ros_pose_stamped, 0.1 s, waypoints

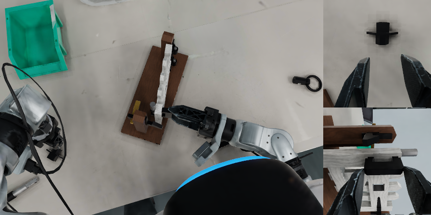R 231 -21 105, 57 82 0, 0 0 100, 45. L 261 251 62, -11 11 -99, 70 72 1, 33. Camera 91 48 675, 27 -8 -96, -30 -95 0
right_pose: {position: {x: 0.2309, y: -0.0213, z: 0.1051}, orientation: {x: 0.212, y: 0.673, z: 0.676, w: 0.212}}
right_gripper: {position: 0.0455}
left_pose: {position: {x: 0.2609, y: 0.2514, z: 0.0620}, orientation: {x: -0.376, y: -0.924, z: -0.032, w: 0.070}}
left_gripper: {position: 0.0329}

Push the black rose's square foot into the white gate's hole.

right_pose: {position: {x: 0.2303, y: -0.0205, z: 0.1052}, orientation: {x: 0.210, y: 0.674, z: 0.676, w: 0.212}}
right_gripper: {position: 0.0000}
left_pose: {position: {x: 0.2549, y: 0.2557, z: 0.0483}, orientation: {x: -0.377, y: -0.922, z: -0.030, w: 0.081}}
left_gripper: {position: 0.0336}
